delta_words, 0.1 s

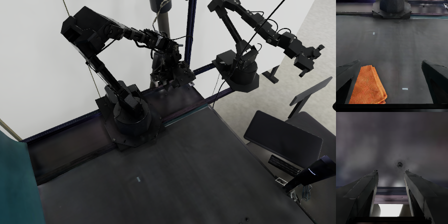R 9 647 617, 2 100 1, -87 2 -49, 27. L 198 437 -97, -49 20 85, 86 -2 51, 66. Camera 712, 0 80 60, 100 0 0

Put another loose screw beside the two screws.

R left 14 down 7 away 9 tipnear 1 tipleft 2 open 1 L right 0 tipaway 0
